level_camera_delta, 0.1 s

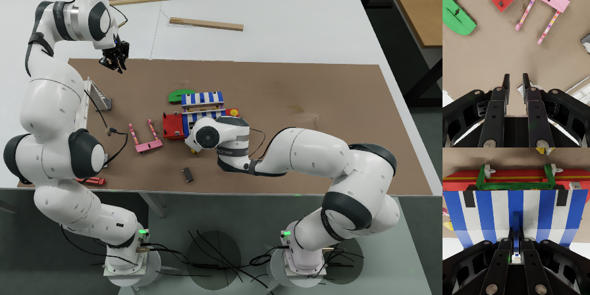R -52 942 609, -8 76 65, -99 -1 -11, 9. L -377 786 749, 0 100 0, -55 0 -84, 20. Camera 1126, 2 89 46, 100 -2 0

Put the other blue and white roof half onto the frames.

R498498504500500500492 L500500500500500500499
